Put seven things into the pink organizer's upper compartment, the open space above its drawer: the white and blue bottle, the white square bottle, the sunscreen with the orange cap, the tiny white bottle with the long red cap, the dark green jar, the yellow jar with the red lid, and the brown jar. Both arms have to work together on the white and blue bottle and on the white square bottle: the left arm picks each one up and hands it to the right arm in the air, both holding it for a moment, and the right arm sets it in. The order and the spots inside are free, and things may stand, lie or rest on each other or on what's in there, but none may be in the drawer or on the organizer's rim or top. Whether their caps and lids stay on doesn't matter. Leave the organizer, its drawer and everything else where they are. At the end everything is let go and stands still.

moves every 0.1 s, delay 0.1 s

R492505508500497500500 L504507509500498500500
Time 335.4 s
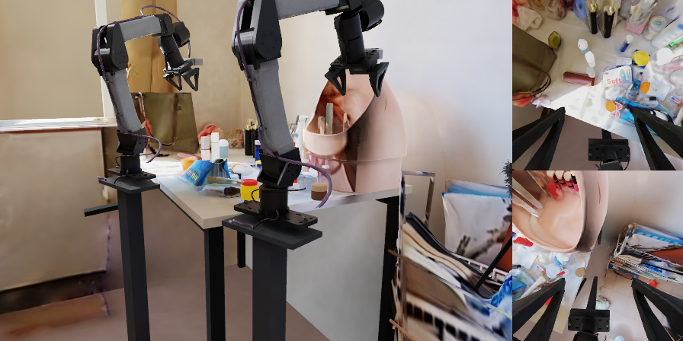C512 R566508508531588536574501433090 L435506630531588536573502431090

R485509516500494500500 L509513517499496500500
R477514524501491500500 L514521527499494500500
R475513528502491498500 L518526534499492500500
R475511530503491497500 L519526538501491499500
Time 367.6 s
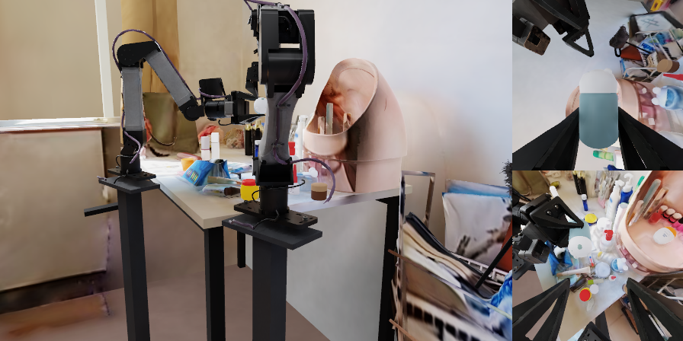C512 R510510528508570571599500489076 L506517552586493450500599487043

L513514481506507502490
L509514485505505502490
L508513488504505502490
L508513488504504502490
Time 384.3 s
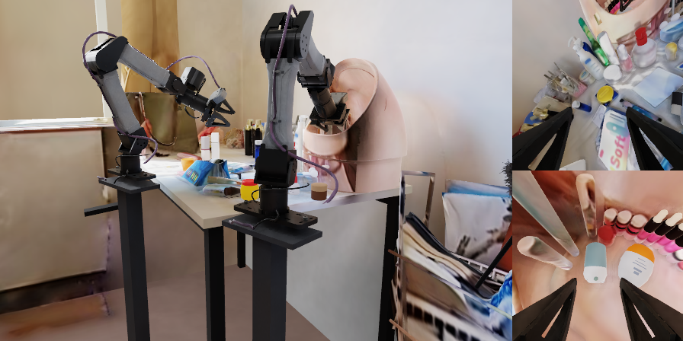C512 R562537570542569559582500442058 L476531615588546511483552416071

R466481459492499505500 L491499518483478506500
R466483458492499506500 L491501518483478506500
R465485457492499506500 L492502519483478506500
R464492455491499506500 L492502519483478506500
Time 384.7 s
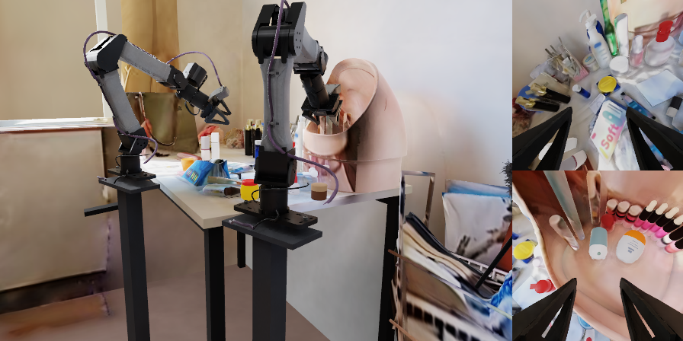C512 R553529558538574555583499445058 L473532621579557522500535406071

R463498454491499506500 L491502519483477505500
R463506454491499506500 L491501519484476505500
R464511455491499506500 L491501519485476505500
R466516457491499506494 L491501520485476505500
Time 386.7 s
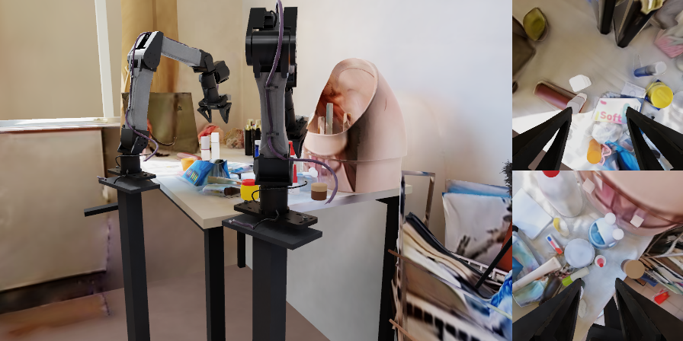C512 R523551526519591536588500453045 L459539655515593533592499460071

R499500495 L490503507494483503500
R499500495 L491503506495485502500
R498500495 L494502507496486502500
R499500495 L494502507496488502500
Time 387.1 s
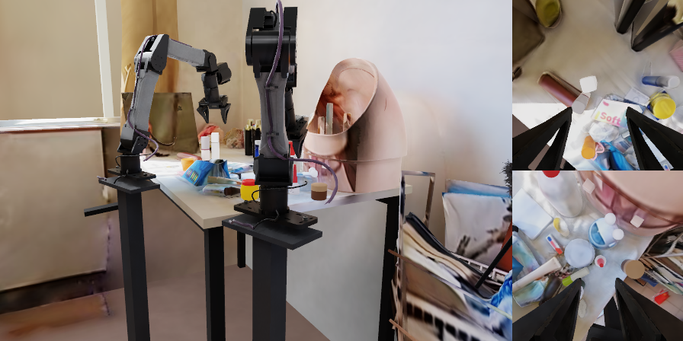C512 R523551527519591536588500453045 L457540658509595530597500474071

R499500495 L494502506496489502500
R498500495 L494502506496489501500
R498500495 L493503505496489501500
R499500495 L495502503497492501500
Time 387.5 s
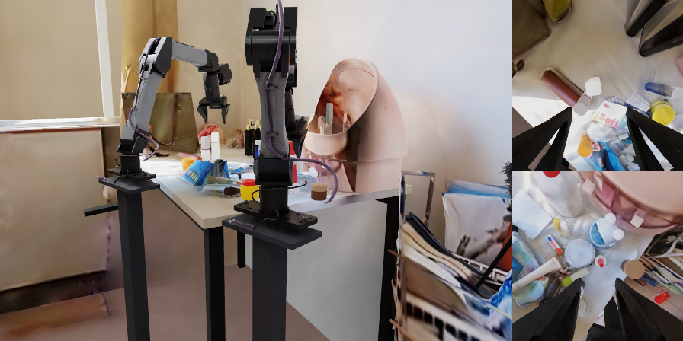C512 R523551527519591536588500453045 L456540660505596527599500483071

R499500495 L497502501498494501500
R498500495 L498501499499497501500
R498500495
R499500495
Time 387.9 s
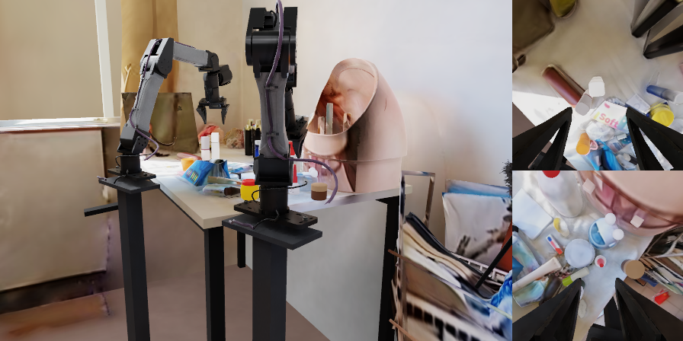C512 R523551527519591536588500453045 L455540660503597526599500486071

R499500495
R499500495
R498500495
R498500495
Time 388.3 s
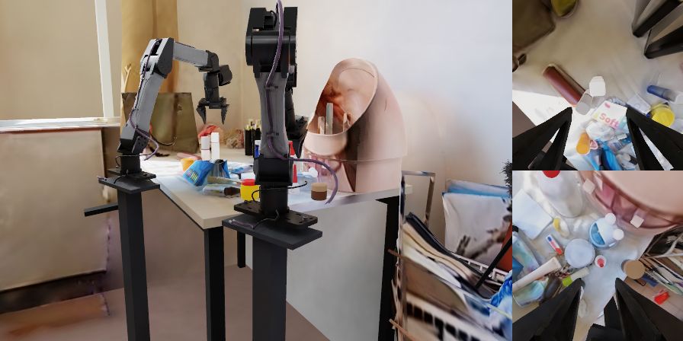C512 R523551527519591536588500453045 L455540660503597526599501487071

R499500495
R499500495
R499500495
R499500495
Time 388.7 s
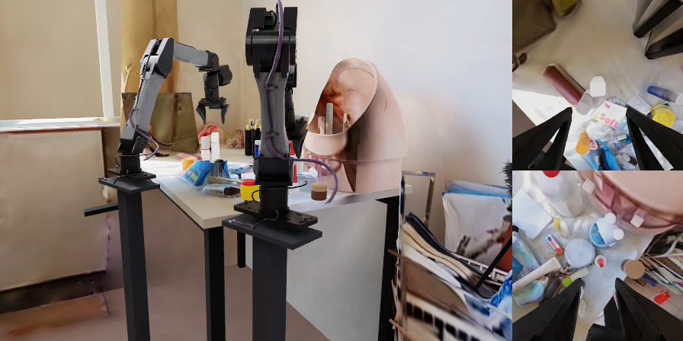C512 R523551526519591536588500453045 L455540660502597526599501488071

R502507503502500501500 L505511509503499498500
R506513513505500501500 L509522518505498496500
R506512514505500500500 L509522518505498496500
R506516517504499499500 L506528516503498497500
R507519517504498499500 L503528516503498498500
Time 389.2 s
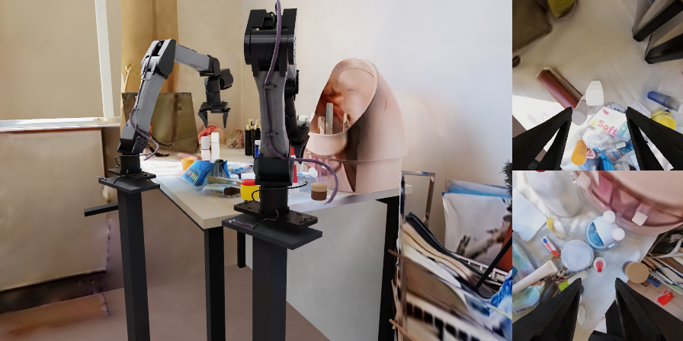C512 R525556528519591538588502452045 L457546664504596528599499489071

R506516513503498499500 L501521512503498498500
R506517511 L500523510
R505514512502498499500 L500522508501499499500
R505515511 L500522508
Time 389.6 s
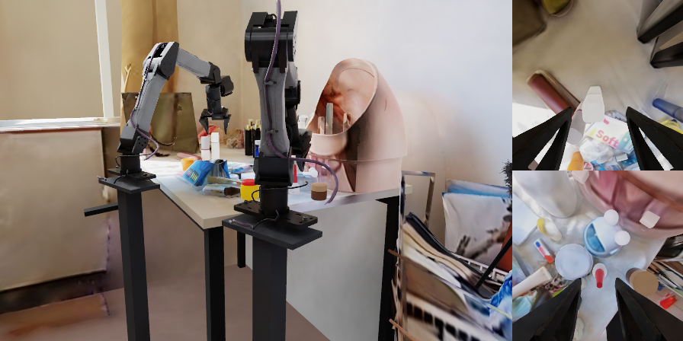C512 R527562530519590538588502452045 L457553666504596529600499491071

R503511508 L499517507
R502509505500499499500 L498515504
R502508504 L498513502500500500500
R502510502498499500500 L498513501
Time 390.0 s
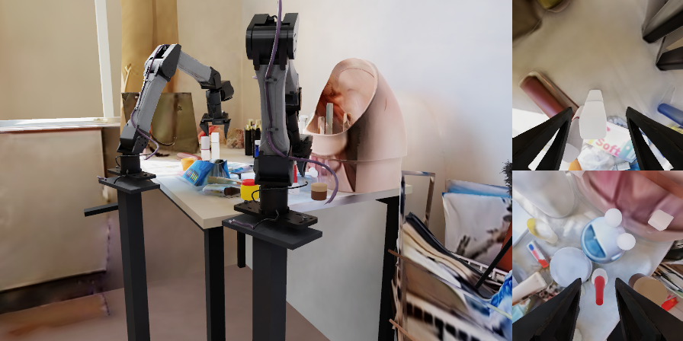C512 R527565532519591538588502452045 L457556667503596529600499491071

R501510500 L497512501
R501506500 L496509499498500501500
R500503499498499499500 L495505497497500502500
R500502499 L494502496497500502500
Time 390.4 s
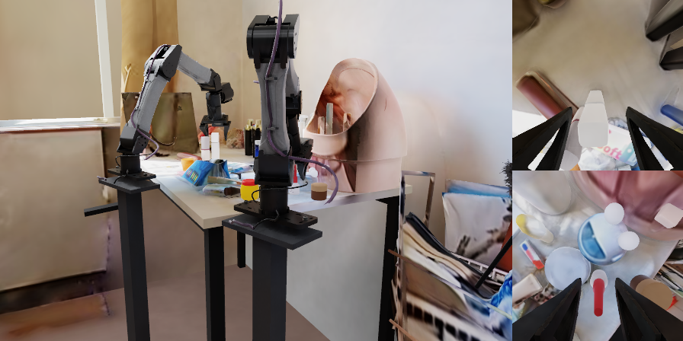C512 R528567532519591537588501452045 L456558667503596528600499491071

R500502499 L495499497
R500502499 L496499498
R500502499 L497498500
R500502499 L498498500
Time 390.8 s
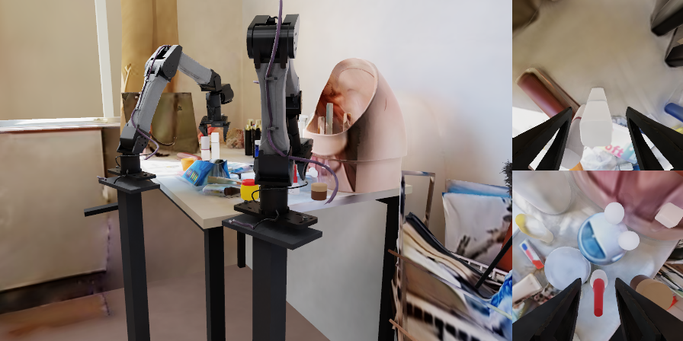C512 R528567532519591537588501452045 L456559666501597526600501491071

R501502499 L498498501
L498498501
L498499501
L498499501
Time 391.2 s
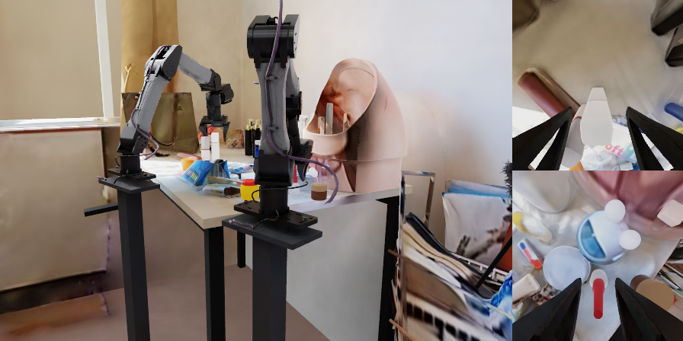C512 R528568531519592536588501452045 L455559666501597526600501491071

L498499501
L498499501
L498499501
L498499501
L498499501
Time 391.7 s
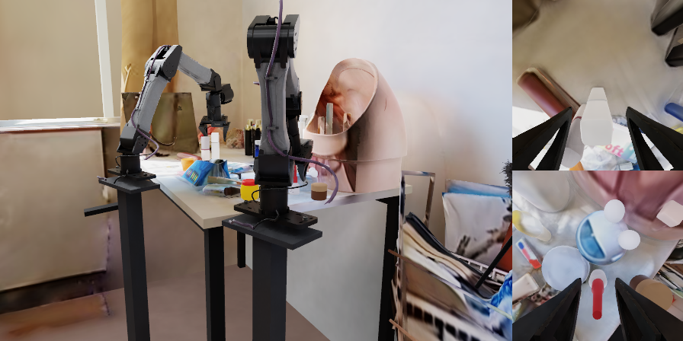C512 R528568531519592535588500452045 L455559666501597526600501491071

L498499501500500500460
L498499501500501500460
R500499500500500501460 L499499500500501500462
R500498501500500500460 L500498500500501500483
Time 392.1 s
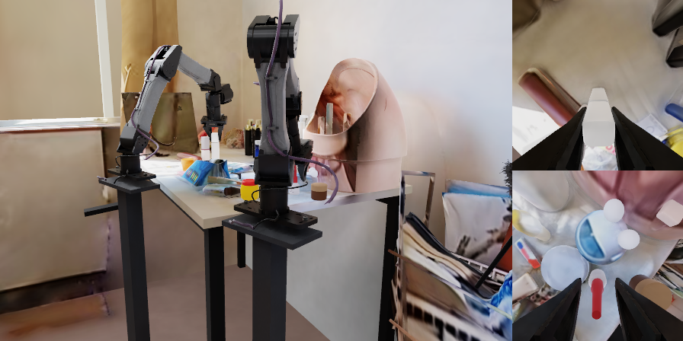C512 R528568531519592535588500452034 L455559666501597526600501492030

R499498501501500500477 L500498499500501500487
R499498501501500500485 L500498499500501500488
R500498501501500500485 L500498500500501500488
R500498501501500500485 L500498500
R499487499 L500488500
R498477497 L500478500
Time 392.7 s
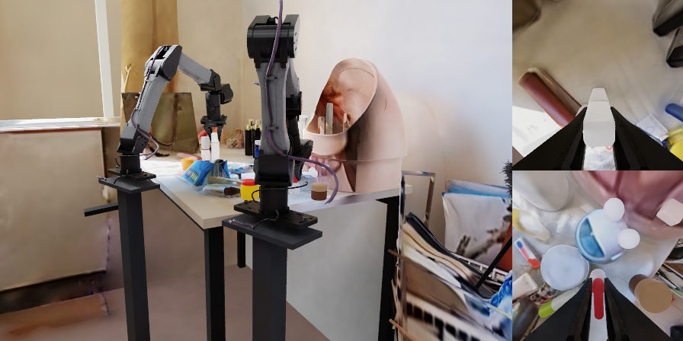C512 R528568531519592535588500452016 L455559666501597525600501492027

R496466494 L501468500
R495459493 L500464500
R493462489 L499466497
R491469486 L497469496
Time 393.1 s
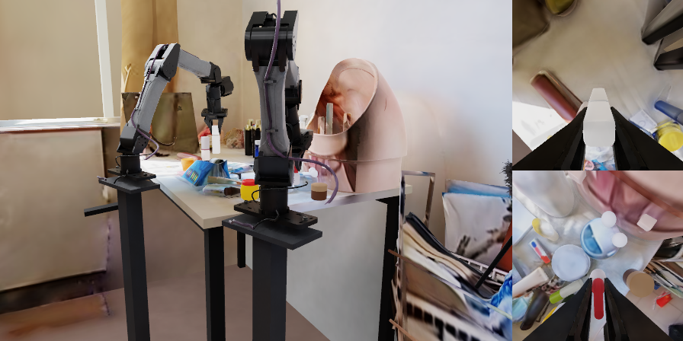C512 R527558530520591537588500453016 L456548667502596527600500492027

R492476485 L497475495
R493479487 L497479495
R495482491 L497486495
R495485494 L497491496
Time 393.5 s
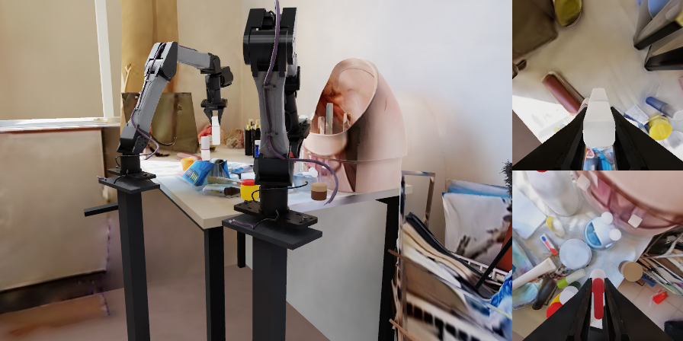C512 R526552526519592535589499454016 L456541667502596527600500492027

R497489497 L498496497
R497491499 L499498498
R498492501502502501490
R498491503503502501490
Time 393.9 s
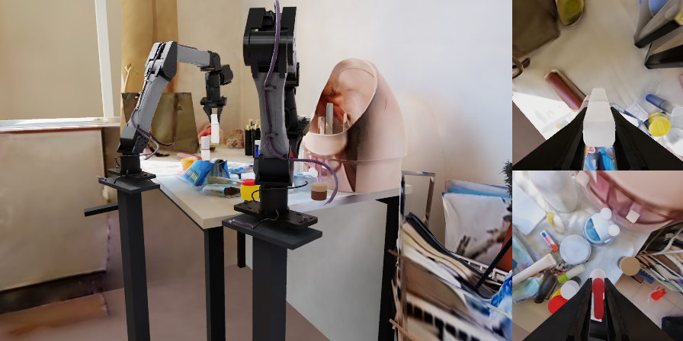C512 R525551524519593533589498454016 L455540666501597526600501492027

R499491504504502501490
R499492504504501500490
R499493503504501500490
R499493503504501500490
R499493503503501500490
R499493503503501500490
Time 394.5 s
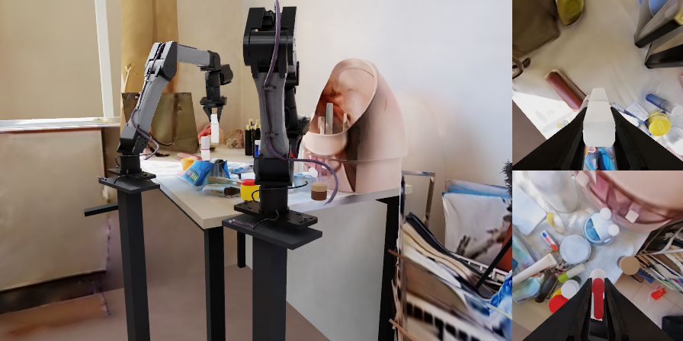C512 R525551524519593533588498453016 L455539666501597526600501492027

R499493503503501500490
R499493504504501500490
R499493504504501500490
R499493504503501500490
R499494504503501500490
R499494504503501500490
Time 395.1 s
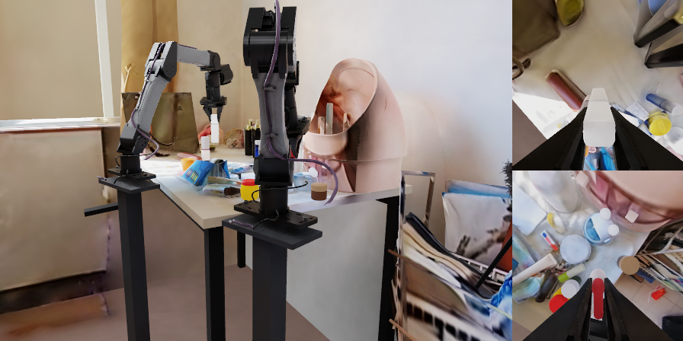C512 R525550524519592533588499453016 L455539666501597526600501491027

R499495503503501501490
R499495503503501501490
R499495503503501500490
R499495503503501500490
R499495503503501500490
R499495503503501500490
R499495503
R500495503
R500496503
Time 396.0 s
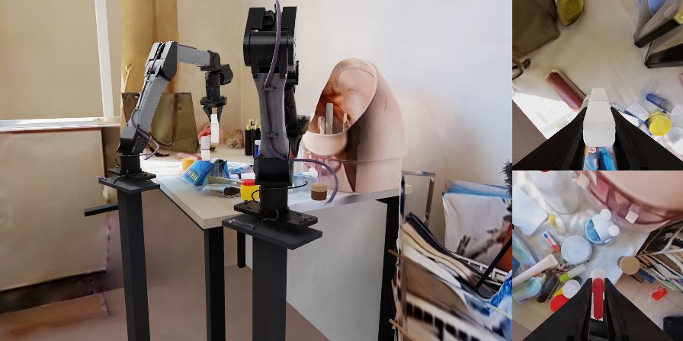C512 R525550524519592534588499453016 L455539666501597526600501491027

R500496503
R500496503
R500496503
R500496503
R500496503
R500497502
R500497502
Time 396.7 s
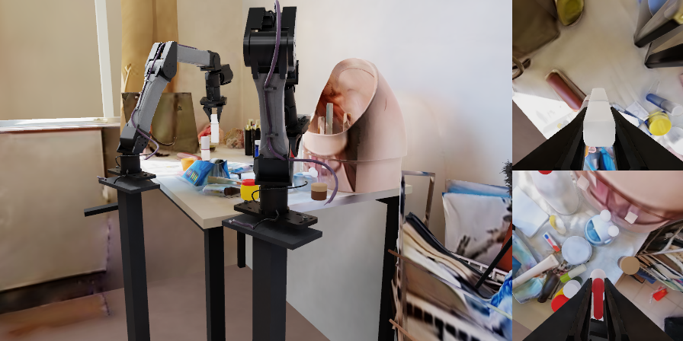C512 R525550524519592534588499452016 L455539666501597526600501491027

R500498502
hold
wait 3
R501489502500499500490 L503498492498502497490
R503477502500498500490 L506497484496505496490
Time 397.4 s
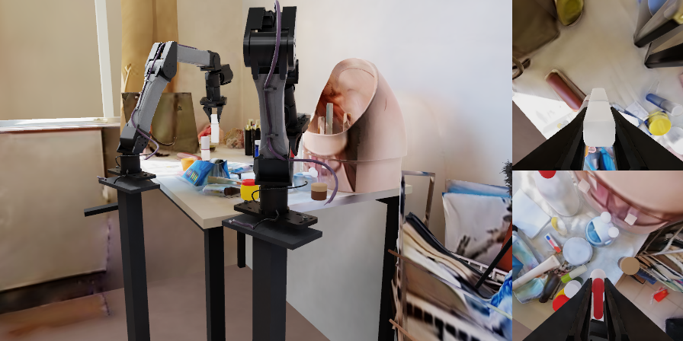C512 R525548525520591535588500452016 L455539666502597525600501491027

R504465503500497500490 L508495474494509494490
R505462500498496501490 L509492466493511493490
R504470495495495501490 L509487466494511492490
R508476496493494502490 L512481461494513490490
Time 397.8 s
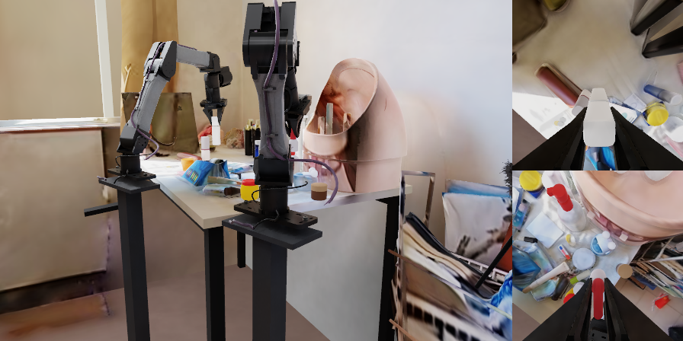C512 R527533529521588542588502453016 L457541660508598518599495485027

R512479499493492502490 L514481455492515489490
R509489498493493502490 L510485462493512492490
R513492504494491502490 L511487459492513492490
R517496507494490503490 L511488456491514491490
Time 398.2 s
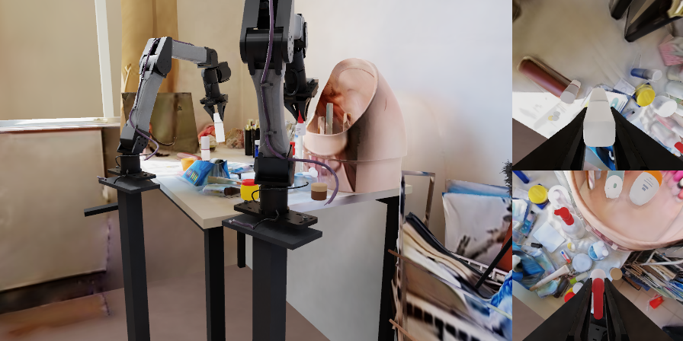C512 R531525531520589542590500456016 L461537653517598512596486476027

R526496515495489503490 L512487448489516490490
R529497519497488502490 L513484444488517489490
R525500523498486502490 L514482443488518488490
R523502527499486502490 L513483443488518488490
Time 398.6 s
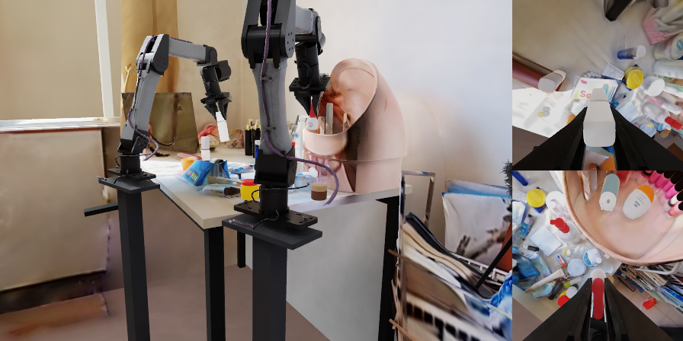C512 R542521537518590540592499461016 L465535640528596500589474464027

R519504533499485502490 L512484442487518488490
R516505537500485502490 L512484442487518488490
R511506540501486502490 L512484442486518488490
R508506542501487502490 L512484441486518488490
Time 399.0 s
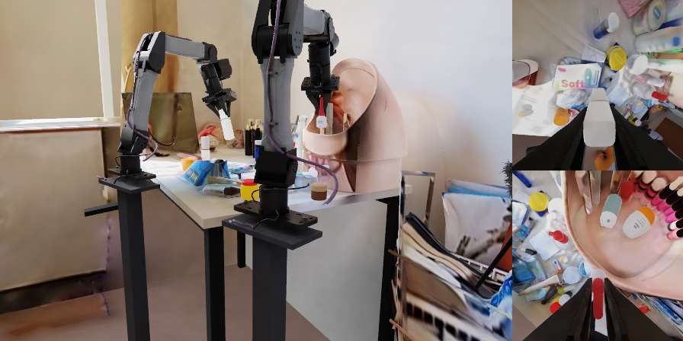C512 R548522548513590541596499472016 L470532627537592485579461454027

R506510542501488502490 L512483441486518487490
R505514543501489502490 L511483441486518487490
R503525538501491502490 L510482441486518487490
R500532535501493502490 L510481441485518487490
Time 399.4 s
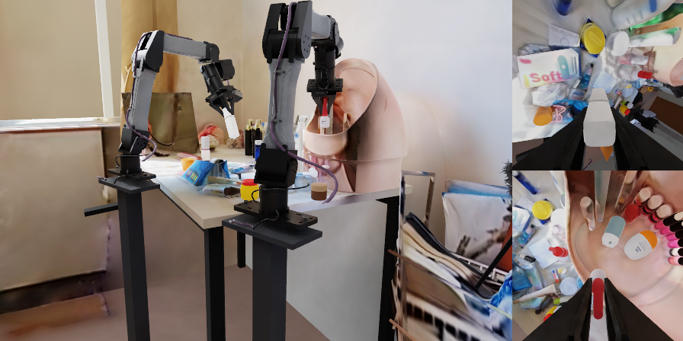C512 R552524561511590543598498479016 L475529614542585469566448447027

R500536530501495502490 L508482444486516488490
R500535526501496502490 L506482450487514489490
R499535520500496503490 L503484457489511491490
R499534514499497503490 L501484465490509492490
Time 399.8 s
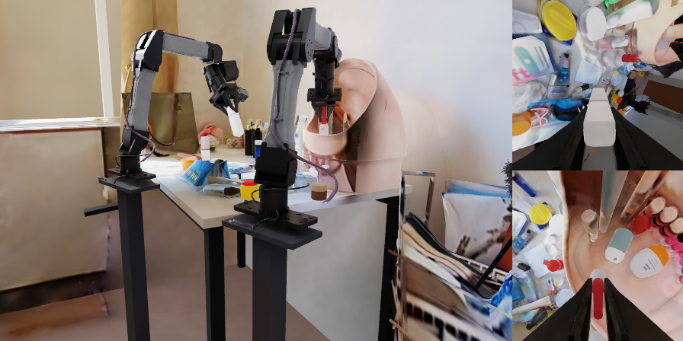C512 R553530568510589545598498481016 L479527604545579458555439443027

R498532510499497503490 L499486470491507493490
R496530507498497503490 L498487474492506494490
R496528505498498504490 L497489476493505495490
R496526504498498504490 L497489478494505496490
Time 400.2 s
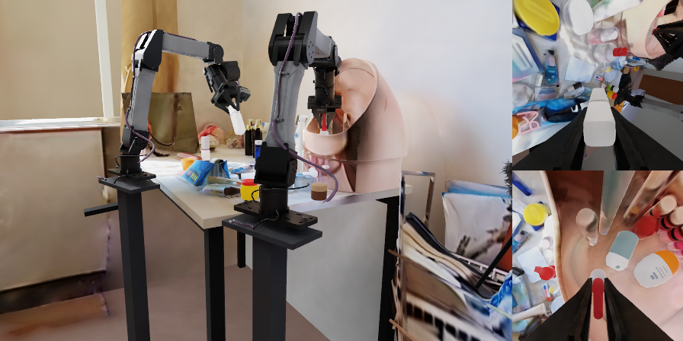C512 R553535571510589545598498482016 L480526599546575452549434444027

R496526503498498504490 L496489480494504497490
R495526502498498504490 L496489482495503497490
R495527502498498504490 L495490483495503497490
R495526501497498504490 L495490484495503497490
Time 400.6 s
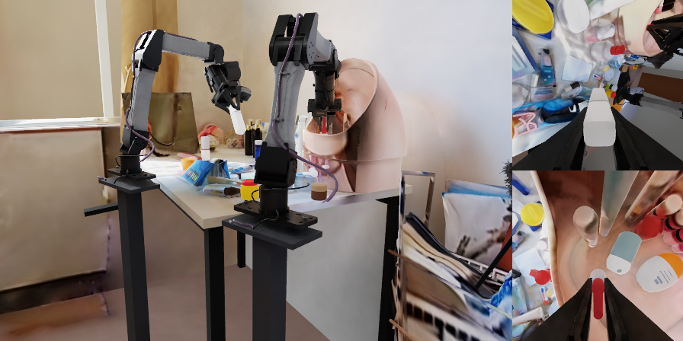C512 R554538572511588546598498482016 L481525598546574451548433443027

R494524501497498504490 L495490484495503498490
R494521500497498504490 L495490484495502498490
R494519499497498504490 L495490484495502498490
R495519498497498504490 L495491485495502498490
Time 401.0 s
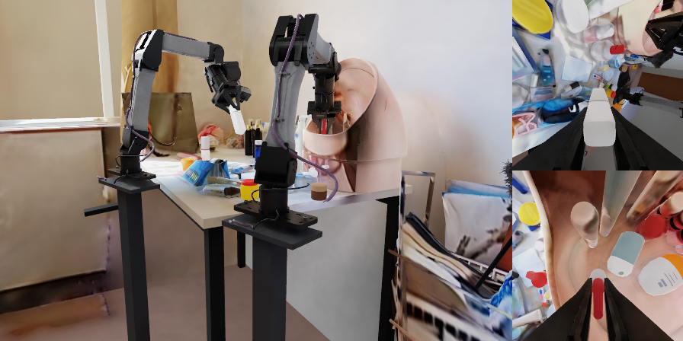C512 R554539573511588546598498482016 L481525598546574450547433443027

R495519498497498504490 L495490485495502498490
R495519498497498504490 L495490484495502498490
R494519498497498504490 L495490485495502498490
R494519498497498504490 L495490485495502498490
R495517498497498504490 L495490484495502498490
R496513499498498503490 L495490484495502498490
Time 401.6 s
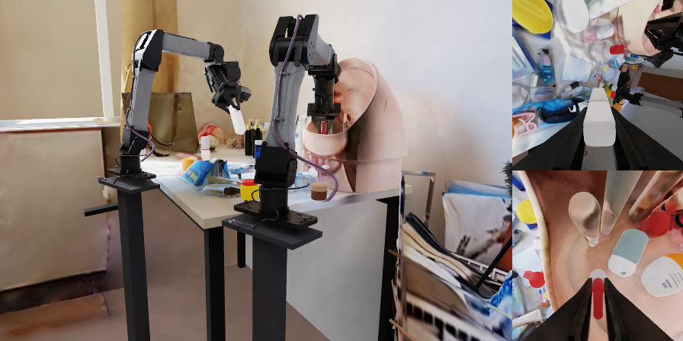C512 R553541572510589545598498482016 L481525598546574450547433443027

R496511500499498503490 L495490485495502498490
R496511499498498503490 L495491485495502498490
R496511499498498503490 L495490484495502498490
R496511499498499503490 L495490485495502498490
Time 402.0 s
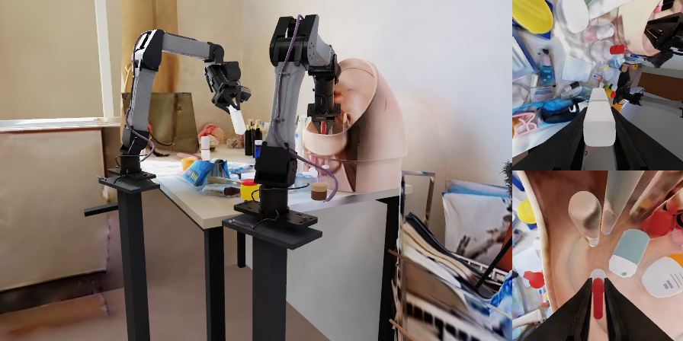C512 R553541572509589545598499482016 L481525598546574450547433443027

R496511499498498503490 L495490485495502498490
R496511499498498503490 L495490485495502498490
R496511499498498503490 L495490485495502498490
R496511499498499503490 L495490484495502498490
R496511499498499503490 L495492486496502498490
R497510498498499502490 L496494490497502499490
R497509498 L498498493
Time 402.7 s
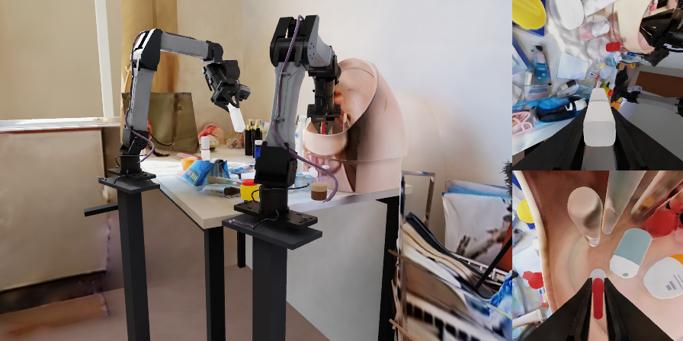C512 R553542573509589545598499482016 L480523595546572448546431444027

R497508498 L498499494
R497508499 L499499495
R497507499 L499499495
R497507499 L499499495
R497507499 L499499495
R497507499 L499499495
R497507499 L499499496
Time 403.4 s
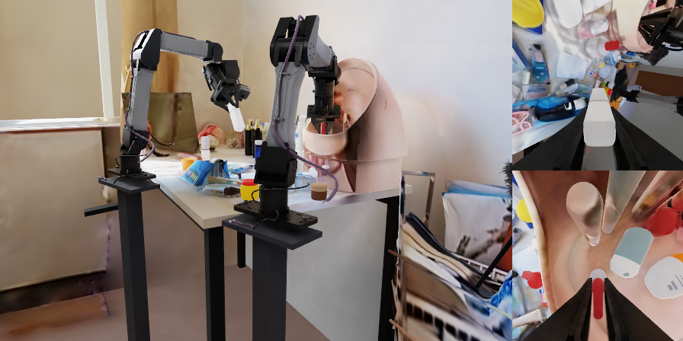C512 R553542572509589544598499482016 L480523594546571447545430445027

R497506499 L499500497
R498504500 L499500498
R499503500
R499503500
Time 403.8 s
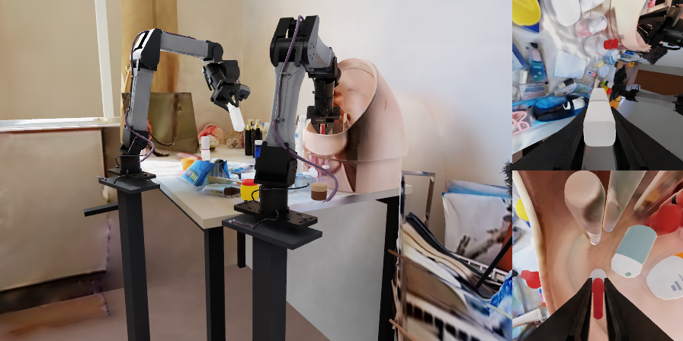C512 R553543572508589544598500483016 L480523594546571446545429445027

R499503500
R499503500
R499503500
R499503500
R499503500
R499503499
R499503499
R499503499
R499503499
R499503499
R499501499499499501514
R500499500499499501513
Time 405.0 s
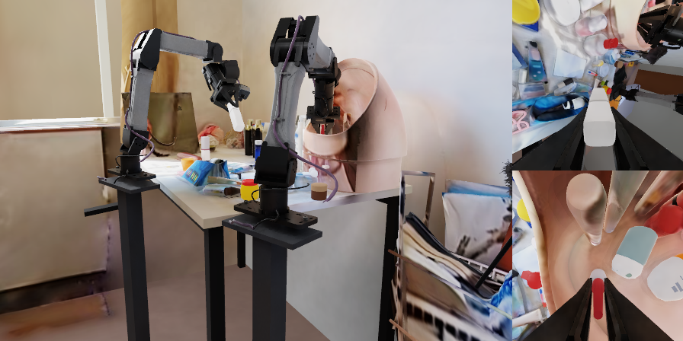C512 R552543572507589544599500483016 L480523594546571446545429445027

R500499500499500501511
R501496499
R500484494
R499474490
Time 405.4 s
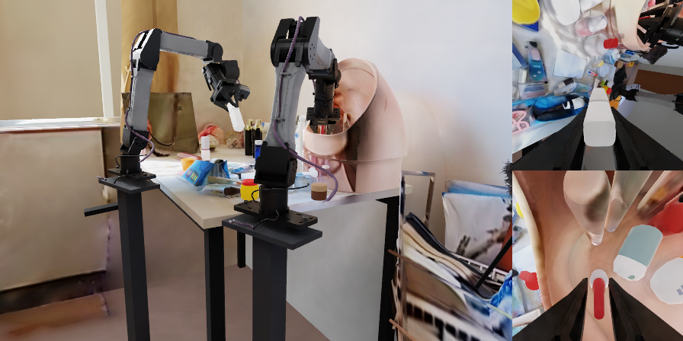C512 R552544573506590544599501484028 L480523594546571446545429445027

R497464481502499500500
R497455474505498499500
R496450466509497498500
R495451459512496497500
